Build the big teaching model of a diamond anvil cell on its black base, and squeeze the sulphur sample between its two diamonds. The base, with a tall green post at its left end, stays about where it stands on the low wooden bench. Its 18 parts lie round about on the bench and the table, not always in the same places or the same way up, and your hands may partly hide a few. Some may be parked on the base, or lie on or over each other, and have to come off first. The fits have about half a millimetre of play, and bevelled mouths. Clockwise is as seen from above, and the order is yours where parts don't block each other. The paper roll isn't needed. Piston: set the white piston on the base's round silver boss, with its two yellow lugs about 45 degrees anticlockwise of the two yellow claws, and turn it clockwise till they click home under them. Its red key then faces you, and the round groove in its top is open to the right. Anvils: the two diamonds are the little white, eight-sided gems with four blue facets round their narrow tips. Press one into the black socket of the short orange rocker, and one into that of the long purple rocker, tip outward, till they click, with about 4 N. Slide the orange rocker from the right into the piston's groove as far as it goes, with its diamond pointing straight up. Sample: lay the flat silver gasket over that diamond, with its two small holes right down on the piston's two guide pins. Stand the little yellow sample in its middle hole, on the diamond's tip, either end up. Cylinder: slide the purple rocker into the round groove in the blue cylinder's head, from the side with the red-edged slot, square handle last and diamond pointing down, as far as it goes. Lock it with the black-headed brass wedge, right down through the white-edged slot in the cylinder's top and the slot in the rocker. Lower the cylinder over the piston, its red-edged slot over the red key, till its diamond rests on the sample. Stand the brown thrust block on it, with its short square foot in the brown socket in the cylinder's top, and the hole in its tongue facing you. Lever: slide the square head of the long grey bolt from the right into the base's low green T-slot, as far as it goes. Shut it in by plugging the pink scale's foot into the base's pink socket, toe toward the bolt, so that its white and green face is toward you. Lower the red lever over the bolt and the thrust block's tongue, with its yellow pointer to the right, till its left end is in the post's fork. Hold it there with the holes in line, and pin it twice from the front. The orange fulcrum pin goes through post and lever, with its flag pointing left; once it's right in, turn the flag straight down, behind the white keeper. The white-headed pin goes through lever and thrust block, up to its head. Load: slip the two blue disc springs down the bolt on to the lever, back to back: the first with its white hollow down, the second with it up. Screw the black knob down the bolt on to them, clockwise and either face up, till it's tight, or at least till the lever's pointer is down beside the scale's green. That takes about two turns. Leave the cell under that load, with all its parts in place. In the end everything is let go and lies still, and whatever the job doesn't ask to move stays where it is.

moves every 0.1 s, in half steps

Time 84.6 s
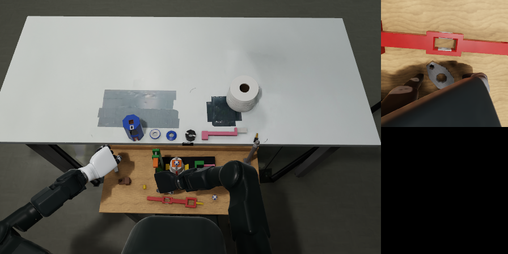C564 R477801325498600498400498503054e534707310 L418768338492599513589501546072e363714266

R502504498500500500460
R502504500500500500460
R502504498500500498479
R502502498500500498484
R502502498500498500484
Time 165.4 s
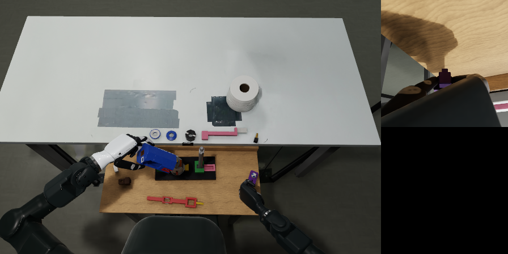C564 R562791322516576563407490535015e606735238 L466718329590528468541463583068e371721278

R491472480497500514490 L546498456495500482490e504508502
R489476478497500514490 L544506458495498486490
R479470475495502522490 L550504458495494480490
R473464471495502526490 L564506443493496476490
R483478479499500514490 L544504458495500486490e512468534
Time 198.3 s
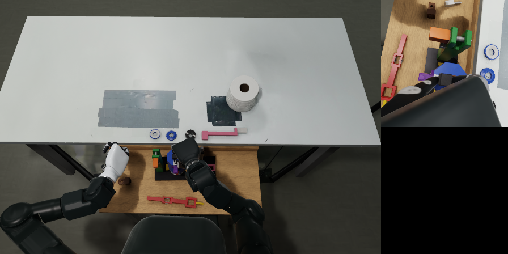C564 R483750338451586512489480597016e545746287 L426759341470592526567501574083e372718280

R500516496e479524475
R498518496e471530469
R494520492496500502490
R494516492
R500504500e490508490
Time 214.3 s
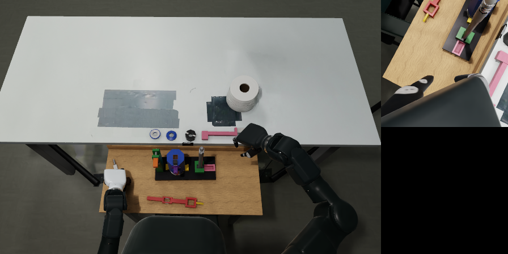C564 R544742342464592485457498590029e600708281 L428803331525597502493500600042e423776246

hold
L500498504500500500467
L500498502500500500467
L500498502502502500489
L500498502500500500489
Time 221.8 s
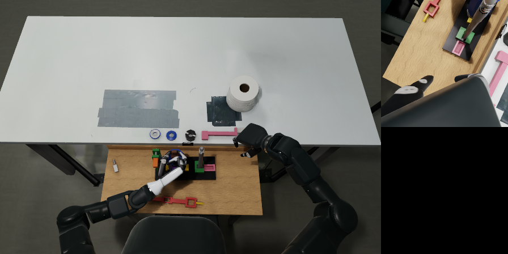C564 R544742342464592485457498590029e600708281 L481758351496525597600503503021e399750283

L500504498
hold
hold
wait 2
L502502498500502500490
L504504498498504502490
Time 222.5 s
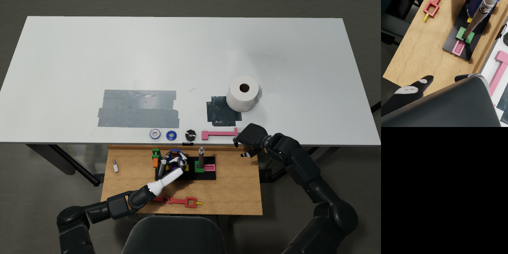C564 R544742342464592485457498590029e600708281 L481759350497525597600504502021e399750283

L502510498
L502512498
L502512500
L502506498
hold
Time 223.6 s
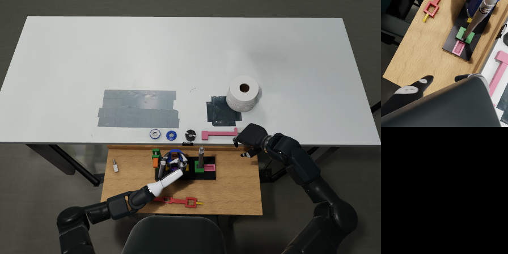C564 R544742342464592485457498590029e600709281 L481761350498525597600505501033e399750283

hold
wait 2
R495514516498504500500 L501496476
R487530531498510502500 L502492450
R478542547498514504510 L499494438492498496500
R468546553498516508510 L491498444484492493500
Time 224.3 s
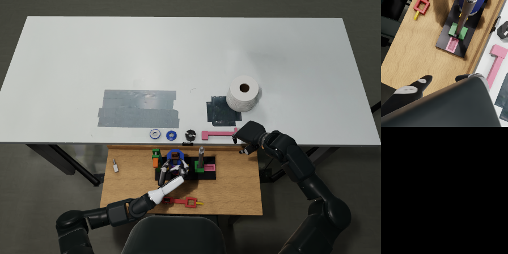C564 R544746347463592486462498592032e597711283 L482760343497526597600504502033e398752280

R472540545498514506507 L490498458484492493500
R468538545498514506500 L486502467482492491500e492500490
R468542551498518506500 L477506473480488491500e490498492
R468542553498518506500e453516532 L477504475480488493500
R464542552498516508500e451514532 L475504475480488491500
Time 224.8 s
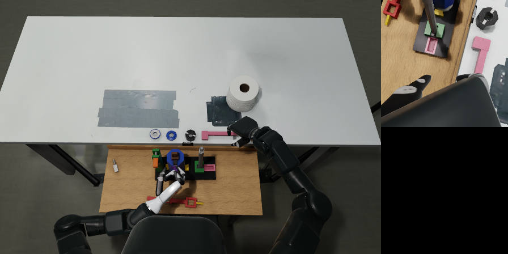C564 R539756359457590491477498597035e588717289 L479760334491542591599497511033e396753277

R466542556498516506500 L471506475480488491500
R468542553498516506500 L467506479480488491500
R464548550498516506500 L465508482480488491500
R464552550498518506500 L463506484478486491500
R466548544498516506500 L465508486480488491500
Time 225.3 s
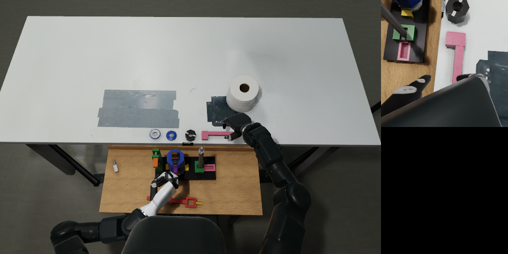C564 R534768373451587498494499600035e575721296 L472763327487560579597491523033e393755272

R465552532498514506500 L461506484477486489500
R469556525498514506500 L453510480471482487500
R475554513498508502500 L449506480471482485500
R476546501 L449506482471482485500
R482524497 L445508484471480487500
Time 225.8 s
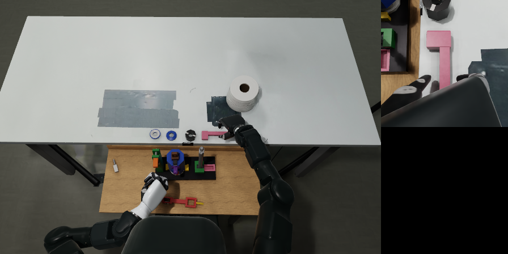C564 R530778378449586503503499600035e565725299 L462765321485579559591488539033e389754267

R490510496 L447508488471480485500
R496502500 L448510490471482485500
L446510494471482485500
L442514501471480485500
R496500500 L442516505471478487500
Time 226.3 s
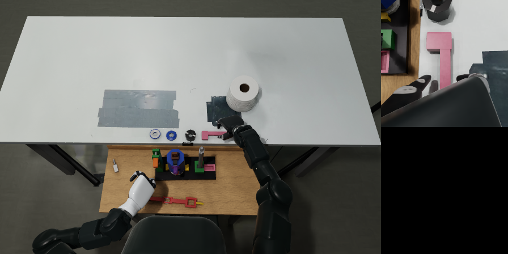C564 R529779378449586502503499600035e564725299 L453768318489593535584489554033e383750265

L443516513471478487500e477486485
L449514518473480489500e481488487
L463506516486486493500
L471508515488490495500
L475514513484490493500
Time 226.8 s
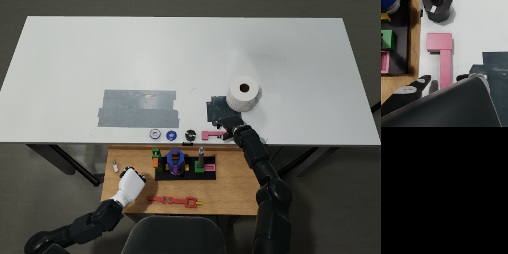C564 R529779378449586502502499600035e564725299 L444772319496599512575495566033e379747263

L473512519486488495500e500500496
L479504517490490494500e504506496
L485504515492492494500
L488510509492494496500
L488510509492494496500
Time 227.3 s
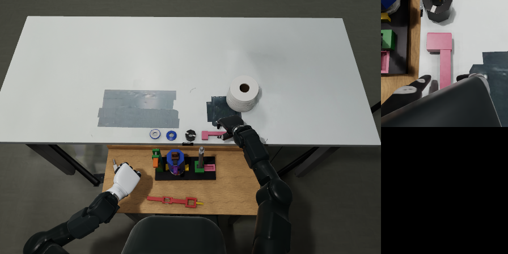C564 R529779378449586502502499600035e564725299 L440774322499600503569498572033e379747263

L488508511492494496500
L489506513492494496500
L492502510496496498500
L496496508
L498496504
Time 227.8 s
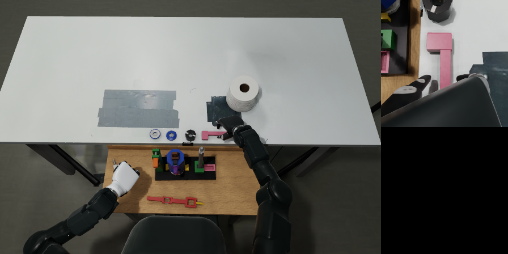C564 R529779378449586502502499600035e563725299 L439775323501600498568501574033e379747264

L498496502
L498498502
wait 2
R498508500
R494514498500502502500
R494516498
R494516496
R498518498
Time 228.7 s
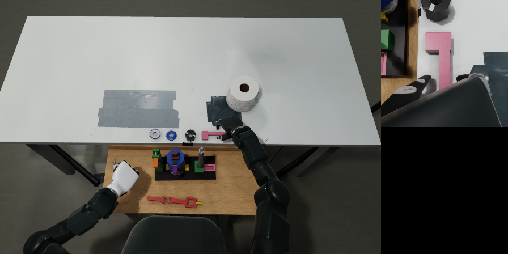C564 R528781378449586503503498600035e562726299 L439775323501600498567500574033e379747264

R496518498
R496518498
R496512498
R498506498
R500502500500500500462
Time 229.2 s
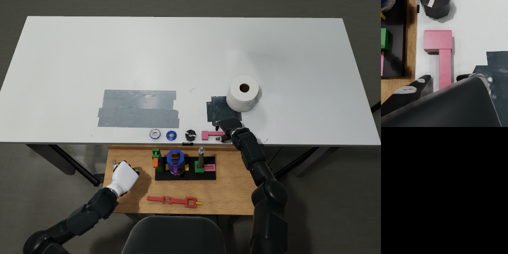C564 R527784378448586503503499600035e560727299 L439775323501600498567500574033e379747264

R500502500500500500462
R500500500500500500487
R500500498500500500489
R500500498500500500489
R500502500498500500489
R502502500
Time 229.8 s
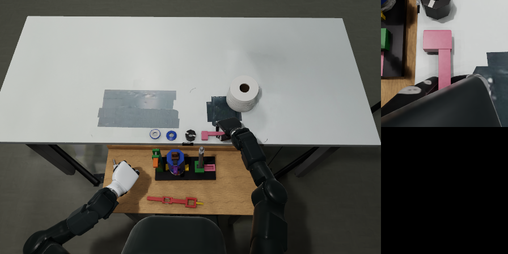C564 R527784378448586503503499600015e560727299 L439775323501600498567500574033e379746264

hold
hold
hold
R502476498500500502490 L508492498493508486500
R504452498 L514486495487516475500
R510430498509500514490 L502482502489514476500
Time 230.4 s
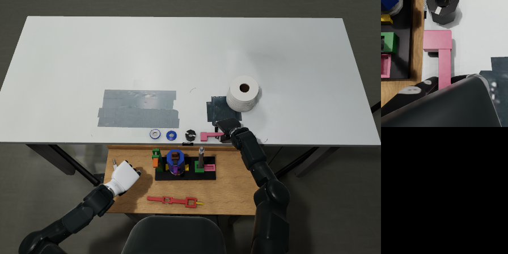C564 R526780376447585501501500600015e563727298 L442773321514599491572496569033e377744263

R522420499513500523490 L498486500491512480500
R528432497513500521490 L500492498491510484500
R534438490509502522490 L502494498491508484500
R527434487509500526490 L506494496489510480500
R527434487509500524490 L506492498491510482500
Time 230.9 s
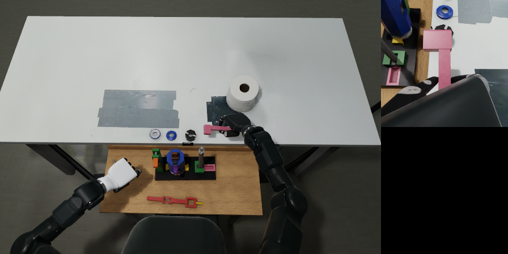C564 R529763375431572508502491600015e576726292 L444769321530593481577488563033e373740262

R531434487509500524490 L504494498491508482500
R531430483507500526490 L508492496489508480500
R533432482505500524490 L508492496489508480500
R531432481505502522490 L508494496489506480500
R527430479503502524490 L510494496489506478500
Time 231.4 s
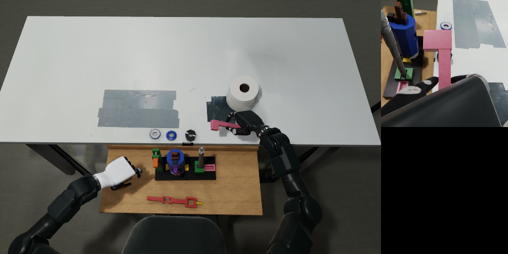C564 R534747370417555509503488599015e585726286 L447765319545584470578480560033e372739262

R525430475503502526490 L512494495489506480500
R523436467501502524490 L512496495489506480500e494488504
R514440455499502524490 L512494495489506478500e492484506
R510442450499502524490 L508496494487506481500
R501454442497502524490 L510494494487504481500
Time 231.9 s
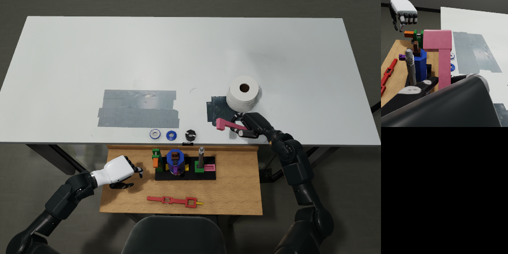C564 R535731361407535510506489599015e592727279 L449762318559570460575471560033e372737262

R493464436495502522490 L512494493489504478500
R487472433493502522490 L514494493489504478500
R492484456497502514490 L510500496493504486500e498492506
R488492454495504514490 L512500493491504486500e498492506
R480488445491504518490 L512498489489504484500
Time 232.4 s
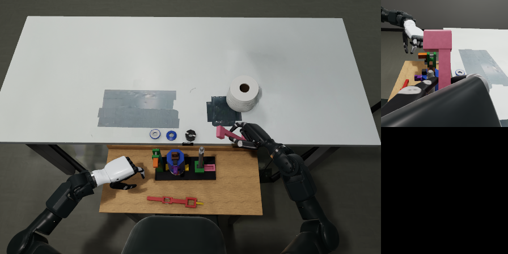C564 R532725348403520510510496599015e596732270 L452760317568556453571465561034e372738263

R471484429491502522490 L514494493489502480500
R484494453495502514490 L510498494491502486500
R482502453493502512490 L514500493491502486500
R474500445489504517490e512510463 L516498491489502480500
R461494432489502521490e524496461 L518498489487502479500e506510500
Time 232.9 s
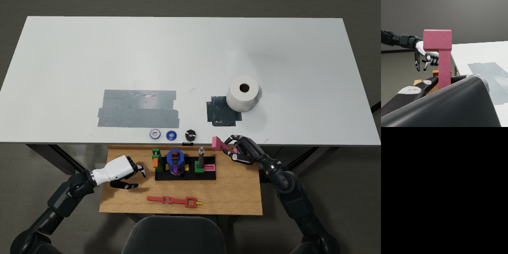C564 R525723335401505512512505599015e598736262 L454757317576542450565460564034e374740263

R476504451490500510490 L512502491491502486500
R482508457490502508490 L512502489489502486500
R474508449487504513490 L514498491487502481500
R463510434485502513490e542444488 L518500489485502479500
R482502459492502506490e532452497 L516502491491502482500
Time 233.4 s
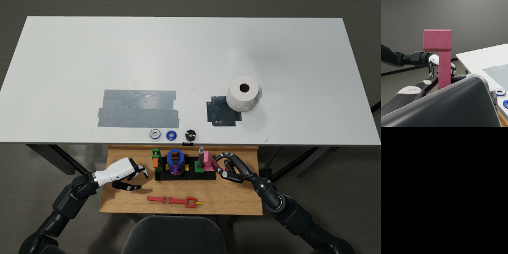C564 R517726322401496513512521597015e604730257 L456756316580527446560460569034e378746261

R478508467492502504490 L516500491491500482500e569582471
R466510465488504509490 L518498491489498478500e557564475
R448522448481500515490e495498514 L522498491485496475500
R462512464488498511490 L514502491489498484500
R465518480488500509490 L514504489489498486500
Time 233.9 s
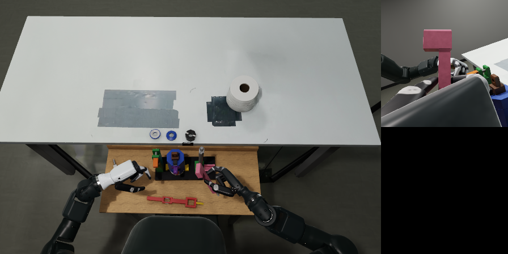C564 R510731314402491517513532594015e604729258 L459754315584510446553457574034e388758257

R457530486484504511490 L516500491485498483500
R443546477479500513490e467534524 L520500489481496481500
R443550487477500513490e463532528 L522502489481496481500e537534476
R450550504476500511490 L521502487481496481500e543536472
R457546514480502511490 L523500487483496479500
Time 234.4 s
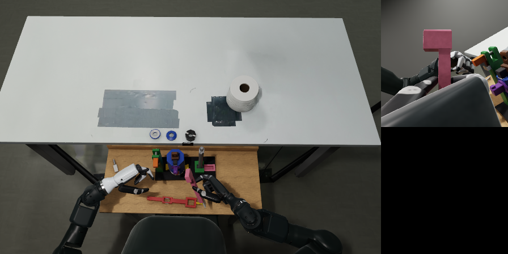C564 R500743312403488521512551585015e598735262 L462753315586489450543462582034e394763253

R461540516482502509490 L523502487479494477500
R461540514480500509490e472506537 L527504485473492475500
R469534513484500507490e480490543 L529508485469490475500
R479520519490500502490 L529510483469490475500
R489500519 L527512483469490477500e552532452
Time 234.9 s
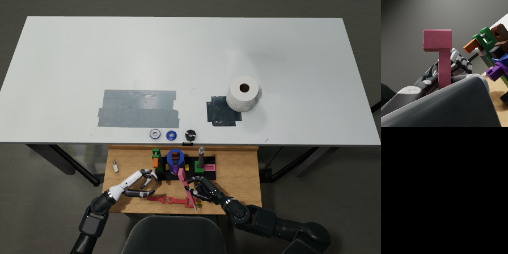C564 R494753314404487523510563577015e592737268 L466753314585462463529475592034e401769245

R492494510 L527514481469490477500e554530452
R496494504e503472528 L529512483469490477500
R498494504e505466532 L527514485467490479500
R500490508 L527514485467490481500
R505486514506502500490 L527512483467490483500
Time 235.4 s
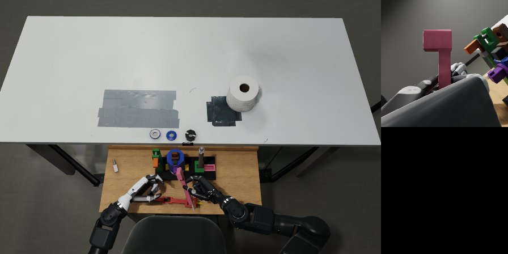C564 R492752314404485523508563577015e592734272 L471756314580441485517499598034e410774235

R502496504 L529510485465490484500
Re503472524 L529508485465490486500
Re503468528 L531504487465490488500
R500496504 L529502487465492488500e511502475
R500494508 L532498489465492488500e495498488
